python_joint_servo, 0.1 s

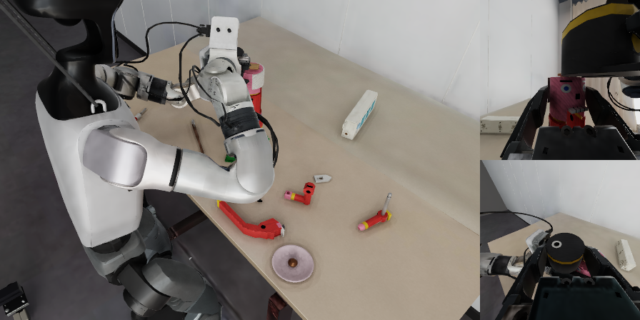R joints -67 -41 24 -29 97 49 -40, 309 49 260, 63 73 -25, 75 -66 -1, 54. L joints -49 45 -60 16 -78 -43 -37, 344 22 216, 37 -79 49, -91 -42 0, 53. Camera -66 -547 624, 40 61 -69, 83 -56 0
right.servo_j([-1.176, -0.723, 0.423, -0.506, 1.696, 0.861, -0.697])
right.gripper.move(0.054)
left.servo_j([-0.864, 0.778, -1.047, 0.272, -1.366, -0.751, -0.654])
left.gripper.move(0.053)

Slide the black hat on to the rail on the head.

right.servo_j([-1.173, -0.739, 0.415, -0.495, 1.699, 0.866, -0.700])
right.gripper.move(0.040)
left.gripper.move(0.044)
